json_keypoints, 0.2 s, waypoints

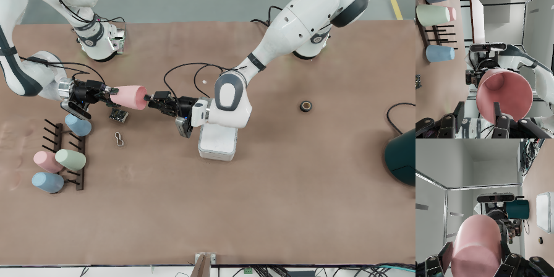R 445 -272 311, 23 96 17, 3 17 -99, 64. L 449 -182 289, -24 -97 -8, -3 -7 100, 40. Camera 873 34 1054, -35 -1 -94, 0 100 -2
{"right": {"points": [417.7, -386.9, 290.9, 443.5, -278.8, 352.7, 446.3, -264.8, 269.6]}, "left": {"points": [477.4, -65.8, 298.4, 447.8, -184.1, 319.0, 449.3, -179.7, 259.3]}}

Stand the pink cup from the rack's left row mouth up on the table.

{"right": {"points": [417.6, -386.7, 291.7, 443.9, -275.0, 333.3, 445.5, -267.9, 289.0]}, "left": {"points": [480.4, -87.0, 292.0, 453.3, -205.3, 315.6, 453.4, -202.0, 255.3]}}
